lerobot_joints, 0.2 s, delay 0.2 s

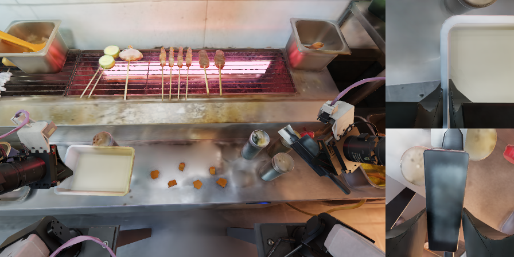R joints -32 65 41 -50 -27 -64, 199 -354 236, 44 27 -86, 57 -82 4, 38. L joints 31 52 24 -36 22 27, 175 336 192, 53 -13 -84, -5 -99 12, 4. Camera 42 -5 699, 47 -2 -88, -1 -100 1
{"right_j1.pos": -32.1, "right_j2.pos": 65.1, "right_j3.pos": 40.7, "right_j4.pos": -50.4, "right_j5.pos": -27.5, "right_j6.pos": -63.6, "right_grip.pos": 44, "left_j1.pos": 30.8, "left_j2.pos": 52.3, "left_j3.pos": 23.5, "left_j4.pos": -36.2, "left_j5.pos": 22.5, "left_j6.pos": 26.5, "left_grip.pos": 4}

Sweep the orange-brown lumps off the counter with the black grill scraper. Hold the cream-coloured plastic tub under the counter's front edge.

{"right_j1.pos": -15.4, "right_j2.pos": 58.8, "right_j3.pos": 34.7, "right_j4.pos": -47.3, "right_j5.pos": -23.1, "right_j6.pos": -47.9, "right_grip.pos": 0, "left_j1.pos": 13.5, "left_j2.pos": 45.7, "left_j3.pos": 18.9, "left_j4.pos": -35.8, "left_j5.pos": 12.8, "left_j6.pos": 6.4, "left_grip.pos": 0}
